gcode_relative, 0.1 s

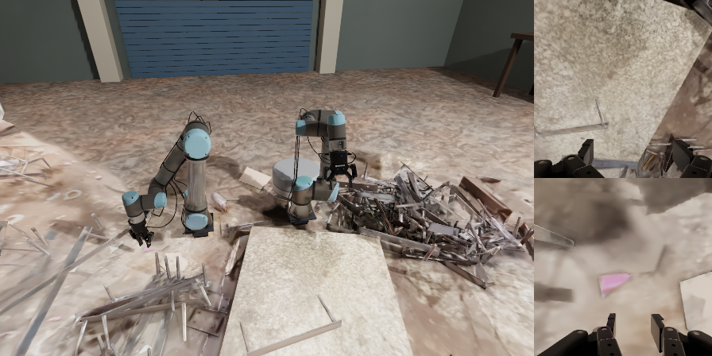R 142 -587 86, 0 1 -100, 43 90 1, 43. L 377 360 486, 48 0 -88, 2 100 1, 88. Camera 1375 -144 1206, -84 15 -53, 17 98 0

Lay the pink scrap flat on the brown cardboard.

T1 G91 G1 X-6.5 Y-3.3 Z-4.8 A0.0 B0.0 C-8.7 S43.4
T2 G91 G1 X0.0 Y0.0 Z0.0 A0.0 B0.0 C0.0 S87.6
